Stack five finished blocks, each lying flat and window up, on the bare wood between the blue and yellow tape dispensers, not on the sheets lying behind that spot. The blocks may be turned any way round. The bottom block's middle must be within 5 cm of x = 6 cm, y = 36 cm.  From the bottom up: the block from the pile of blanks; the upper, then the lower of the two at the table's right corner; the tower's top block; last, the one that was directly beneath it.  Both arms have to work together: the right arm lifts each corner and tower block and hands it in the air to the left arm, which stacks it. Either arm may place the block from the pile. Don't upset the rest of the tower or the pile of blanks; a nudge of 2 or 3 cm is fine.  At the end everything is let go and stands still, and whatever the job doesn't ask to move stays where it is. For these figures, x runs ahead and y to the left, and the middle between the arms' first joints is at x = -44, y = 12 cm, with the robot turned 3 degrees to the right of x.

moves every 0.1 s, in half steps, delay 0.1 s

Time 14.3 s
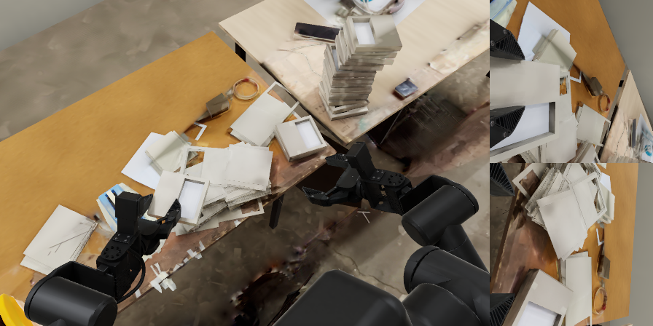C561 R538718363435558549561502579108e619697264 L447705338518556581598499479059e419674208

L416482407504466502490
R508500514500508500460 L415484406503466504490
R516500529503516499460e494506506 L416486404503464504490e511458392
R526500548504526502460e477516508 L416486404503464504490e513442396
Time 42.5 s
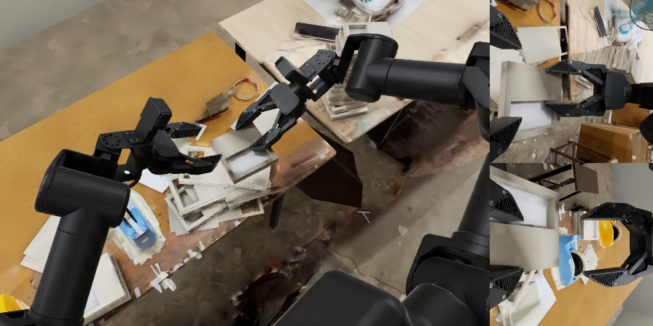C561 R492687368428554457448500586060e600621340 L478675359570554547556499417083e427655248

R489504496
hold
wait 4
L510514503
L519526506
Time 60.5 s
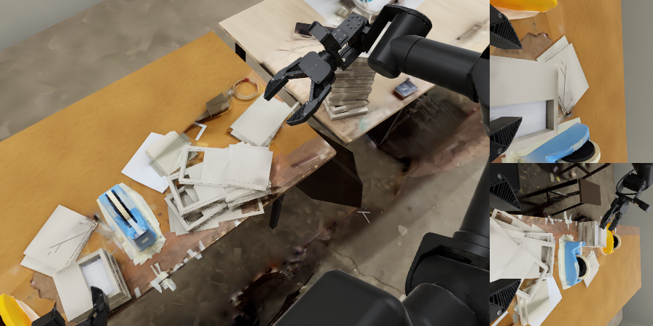C561 R511676380430555454445501583083e602619339 L400716284458556571586499552083e450690162

L529428443
L534436430
L538448423
L535466432
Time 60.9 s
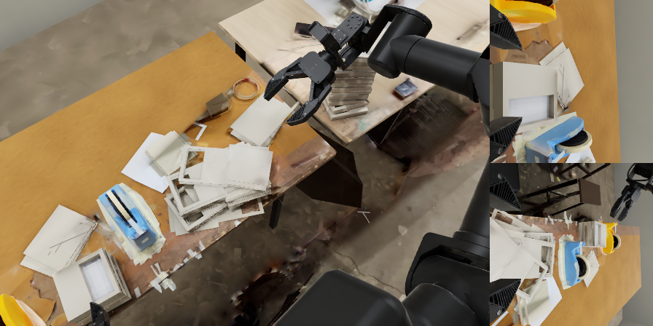C561 R511676380430555454445501583083e602619339 L407703272458555572586499551083e455688155

L521476448
L511488472
L501496489
hold
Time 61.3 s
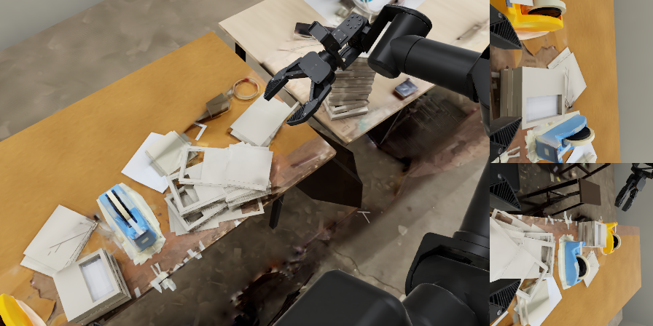C561 R511676380430555454445501583083e602619339 L412699264457555571586500552083e463687150

hold
hold
hold
hold
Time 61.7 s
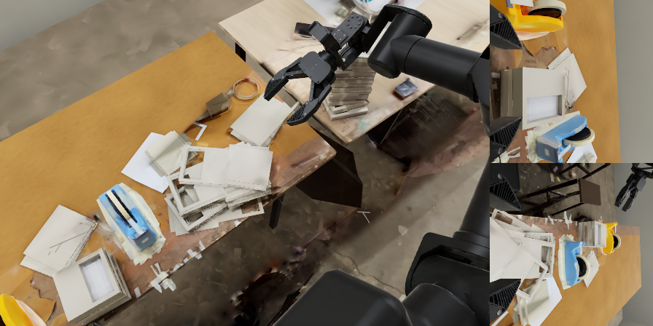C561 R511676380430555454445501583083e602619339 L411699264457555571586500552083e463687150

hold
hold
hold
hold
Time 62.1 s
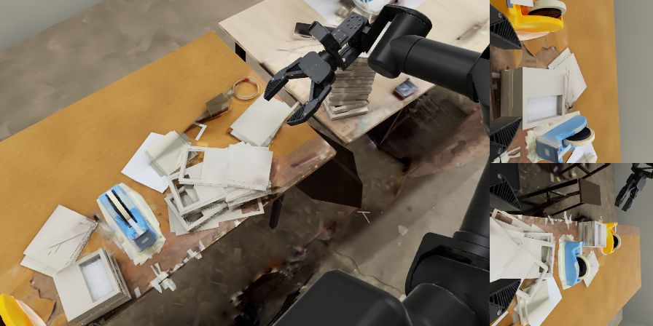C561 R511676380430555454445501583083e602619339 L412699264457555571586500552083e463687150

hold
hold
hold
hold
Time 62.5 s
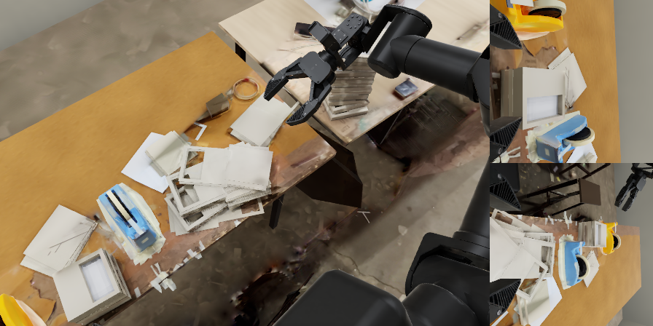C561 R511676380430555454445501583083e602619339 L412699264457555571586500552083e463687150

done
